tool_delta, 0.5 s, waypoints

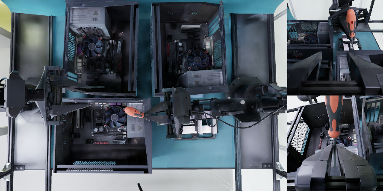R 21 570 -39, -92 37 -12, -4 22 97, 4. L -149 487 21, 98 22 1, 1 0 -100, 41. Camera 830, 2 100 5, 100 -2 0

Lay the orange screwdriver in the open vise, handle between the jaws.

R485451472499467526496 L502501474499490499501
